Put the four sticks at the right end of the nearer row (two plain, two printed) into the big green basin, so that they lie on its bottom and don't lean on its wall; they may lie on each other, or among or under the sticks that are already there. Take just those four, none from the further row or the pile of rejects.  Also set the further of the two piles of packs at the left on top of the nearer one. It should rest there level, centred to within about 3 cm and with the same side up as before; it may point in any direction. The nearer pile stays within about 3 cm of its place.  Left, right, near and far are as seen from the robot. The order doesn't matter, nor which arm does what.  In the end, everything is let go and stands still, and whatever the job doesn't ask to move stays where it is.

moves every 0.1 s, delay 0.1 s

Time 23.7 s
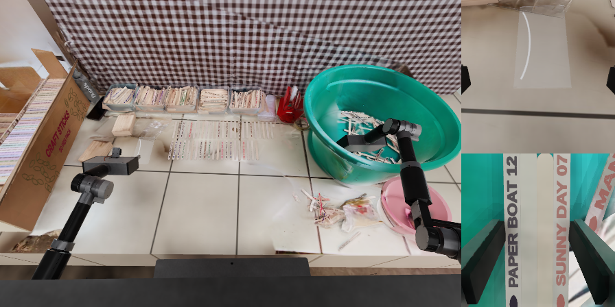C556 R629709392500595530600500500038e618635281 L394687375498567574600504499082e388651231 E500556

R500500500500500500512
hold
hold
hold
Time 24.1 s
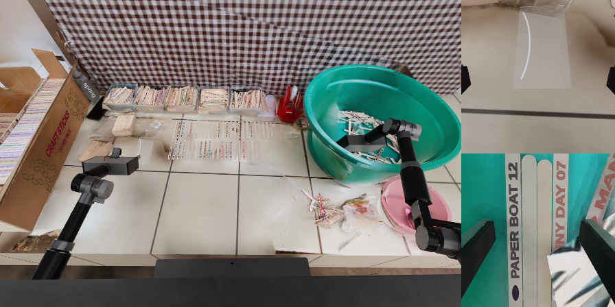C556 R629709392500595530600500500050e618635281 L394687375498567574600504499082e388651231 E500556

hold
R500484500
R500467500
R500451500
R500440501
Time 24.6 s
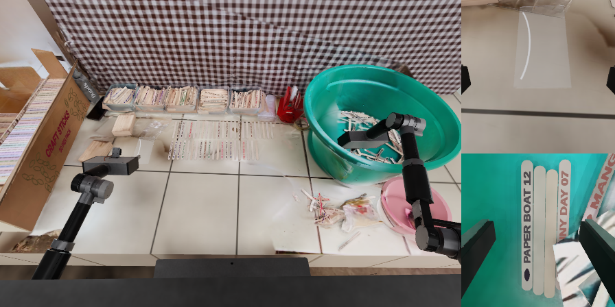C556 R627700391500596529600500501050e618635281 L394687375498567574600504499082e388651231 E500556

R501436502
R501435502
R502435503
R501437503
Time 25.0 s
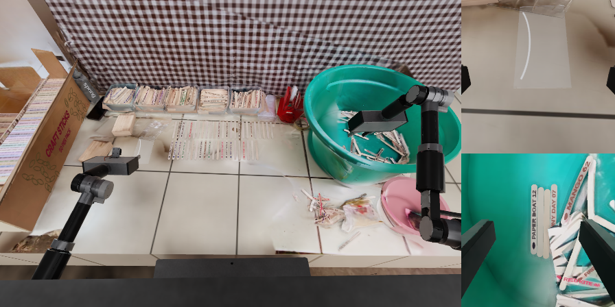C556 R626673391499596529600500501050e620631286 L394687375498567574600504499082e388651231 E500556

R501436502
R501436502
R501448502
R501461503
